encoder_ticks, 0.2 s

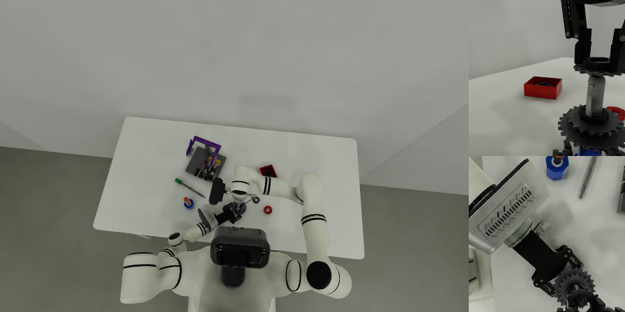R joints 82 104 -133 -81 72 92 1, 271 -18 137, 0 0 -100, 99 -17 0, 27. L joints 9 -123 125 56 -133 -37 140, 269 -17 24, 53 -77 -35, -82 -57 0, 43. Camera 19 3 1282, 38 0 -92, 3 -100 1
2983,3236,533,1124,2869,3091,2064,27,2156,647,3473,2688,534,1629,3636,43

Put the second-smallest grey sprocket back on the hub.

2976,3242,525,1127,2861,3082,2062,0,2156,647,3473,2688,534,1629,3636,43
